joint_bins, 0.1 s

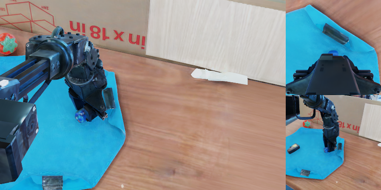R joints 5 20 17 1 52 35, 332 28 25, 0 1 -100, -52 -86 -1, 21. Camera 30 -152 589, 52 14 -84, 27 -96 0

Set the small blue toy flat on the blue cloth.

128 128 129 128 128 130 171
